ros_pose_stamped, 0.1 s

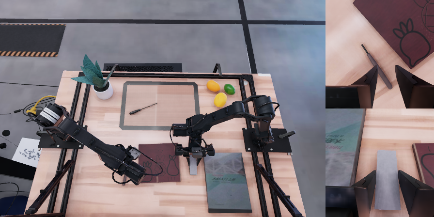R -126 -135 27, -70 0 -71, -1 100 1, 33. L -158 154 65, 5 -9 -99, -62 -78 4, 28. Camera -311 10 1001, 43 0 -90, 2 -100 1
right_pose: {position: {x: -0.1256, y: -0.1349, z: 0.0269}, orientation: {x: 0.008, y: -0.925, z: -0.004, w: 0.379}}
right_gripper: {position: 0.0330}
left_pose: {position: {x: -0.1580, y: 0.1541, z: 0.0649}, orientation: {x: 0.943, y: -0.330, z: 0.039, w: 0.033}}
left_gripper: {position: 0.0277}

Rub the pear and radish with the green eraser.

right_pose: {position: {x: -0.1250, y: -0.1359, z: 0.0211}, orientation: {x: 0.009, y: -0.926, z: -0.001, w: 0.378}}
right_gripper: {position: 0.0000}
left_pose: {position: {x: -0.1756, y: 0.1678, z: 0.0633}, orientation: {x: 0.977, y: -0.186, z: 0.106, w: 0.020}}
left_gripper: {position: 0.0311}
